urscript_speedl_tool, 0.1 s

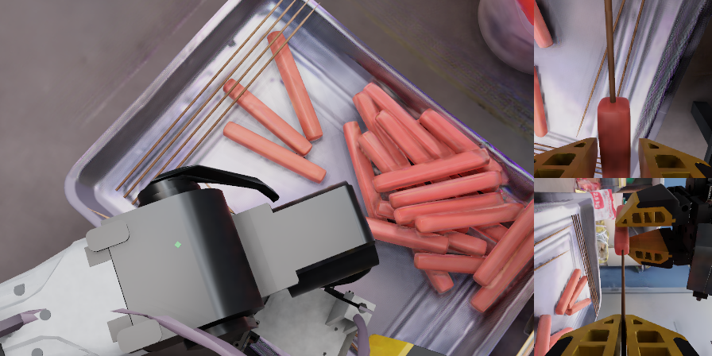R 94 619 16, -76 1 65, 0 -100 1, 1. L -19 616 71, 8 99 9, -43 12 -90, 25. Camera 1001, 0 97 26, 100 0 0

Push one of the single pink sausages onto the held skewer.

speedl(in_tool([0.000, 0.000, 0.000, 0.00, 0.00, 0.00]), a=5) # right
rq_move(255) # right
speedl(in_tool([0.000, 0.000, 0.000, 0.05, 0.01, 0.02]), a=5) # left
rq_move(159) # left
